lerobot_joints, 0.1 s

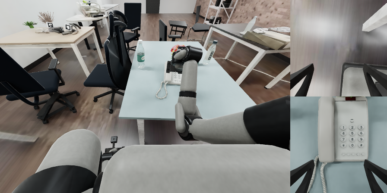R joints -12 -21 0 -116 -3 89 19, 627 -141 126, 67 -11 -73, -16 -99 0, 89. L joints 34 17 6 -93 7 31 -4, 303 273 -368, 42 4 -91, 9 -100 0, 89. Torso joints 496. Base. Camera 63 58 478, 69 0 -72, 0 -100 0
{"right_j1.pos": -11.7, "right_j2.pos": -20.9, "right_j3.pos": 0.0, "right_j4.pos": -116.5, "right_j5.pos": -2.6, "right_j6.pos": 89.4, "right_j7.pos": 19.2, "right_grip.pos": 99, "left_j1.pos": 34.3, "left_j2.pos": 17.0, "left_j3.pos": 6.2, "left_j4.pos": -93.0, "left_j5.pos": 6.6, "left_j6.pos": 31.3, "left_j7.pos": -3.8, "left_grip.pos": 99, "t1.pos": 496.0, "forward.pos": 0.0, "left.pos": 0.0, "turn_left.pos": 0.0}

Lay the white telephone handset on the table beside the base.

{"right_j1.pos": -11.7, "right_j2.pos": -20.9, "right_j3.pos": 0.0, "right_j4.pos": -116.5, "right_j5.pos": -2.6, "right_j6.pos": 89.4, "right_j7.pos": 19.2, "right_grip.pos": 99, "left_j1.pos": 34.4, "left_j2.pos": 17.0, "left_j3.pos": 6.2, "left_j4.pos": -93.0, "left_j5.pos": 6.6, "left_j6.pos": 31.3, "left_j7.pos": -3.8, "left_grip.pos": 99, "t1.pos": 496.0, "forward.pos": 9.9, "left.pos": 1.6, "turn_left.pos": 0.0}
